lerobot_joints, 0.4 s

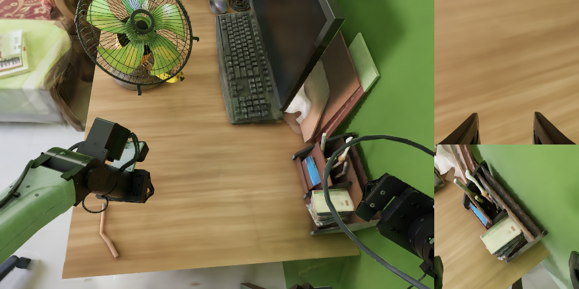R joints -46 51 75 -77 -12 -6, 159 -349 296, 56 -29 -78, -57 -82 -10, 98. L joints -21 91 56 -44 12 -13, 276 87 66, 11 -26 -96, -18 -96 24, 42. Camera 95 -61 675, 43 -6 -90, -7 -100 3
{"right_j1.pos": -46.3, "right_j2.pos": 50.7, "right_j3.pos": 75.2, "right_j4.pos": -77.2, "right_j5.pos": -11.7, "right_j6.pos": -5.6, "right_grip.pos": 100, "left_j1.pos": -21.2, "left_j2.pos": 91.0, "left_j3.pos": 56.3, "left_j4.pos": -43.6, "left_j5.pos": 11.6, "left_j6.pos": -12.7, "left_grip.pos": 43}

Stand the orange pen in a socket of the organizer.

{"right_j1.pos": -46.3, "right_j2.pos": 50.7, "right_j3.pos": 75.2, "right_j4.pos": -77.2, "right_j5.pos": -11.7, "right_j6.pos": -5.6, "right_grip.pos": 100, "left_j1.pos": -15.8, "left_j2.pos": 89.1, "left_j3.pos": 55.9, "left_j4.pos": -52.9, "left_j5.pos": 4.8, "left_j6.pos": -17.6, "left_grip.pos": 44}
